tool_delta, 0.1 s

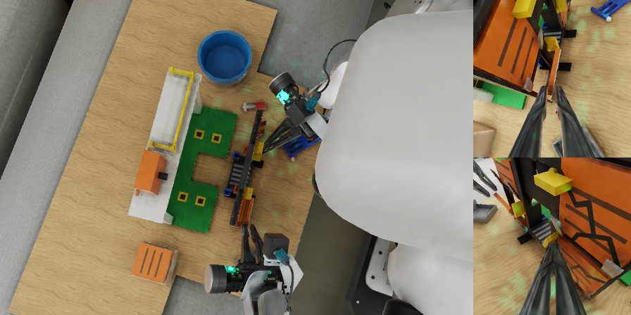R 47 878 180, -78 26 -58, -60 0 80, 0. L 23 867 41, -15 56 82, 95 30 -3, 11. Camera 955, 0 98 18, 100 0 0

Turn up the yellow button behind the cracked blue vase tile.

R504496504500500500500 L497497498494496509501
